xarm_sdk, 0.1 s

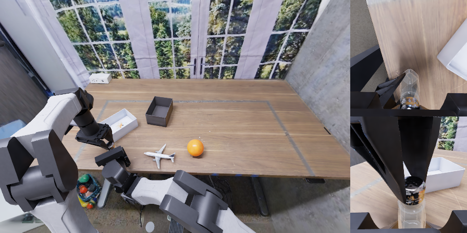R 355 317 22, 84 52 -14, 53 -85 2, 39. L 359 318 107, 0 0 -100, 98 -19 0, 29. Camera 17 32 637, 69 2 -72, 2 -100 -1
right.set_servo_cartesian([354.9, 316.9, 22.1, 172.4, -81.7, 39.4])
right.set_gripper_position(453)
left.set_servo_cartesian([358.7, 318.1, 107.0, 179.9, -0.1, 78.8])
left.set_gripper_position(336)

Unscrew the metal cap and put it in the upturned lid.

right.set_servo_cartesian([354.9, 316.9, 22.1, 172.7, -81.7, 39.1])
right.set_gripper_position(342)
left.set_servo_cartesian([358.2, 317.8, 123.8, 177.4, -1.2, 79.5])
left.set_gripper_position(223)
